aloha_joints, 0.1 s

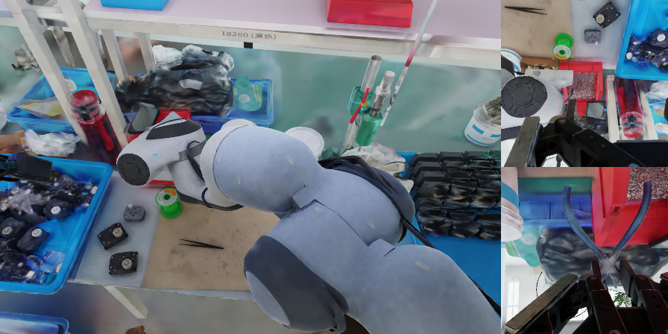R joints 43 53 -2 -71 -83 145 108, 716 225 176, 87 0 -50, 1 100 1, 26. L joints 4 -63 7 -159 1 125 8, 347 361 411, 48 -2 -88, -1 100 -2, 88. Camera 53 -11 811, 63 2 -77, 3 -100 0
[0.070, -1.103, 0.127, -2.778, 0.018, 2.188, 0.139, 1.00, 0.755, 0.921, -0.040, -1.235, -1.449, 2.530, 1.887, 0.30]

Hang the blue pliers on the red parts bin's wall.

[0.070, -1.103, 0.127, -2.778, 0.018, 2.188, 0.139, 1.00, 0.756, 0.986, -0.041, -1.152, -1.440, 2.509, 1.860, 0.00]
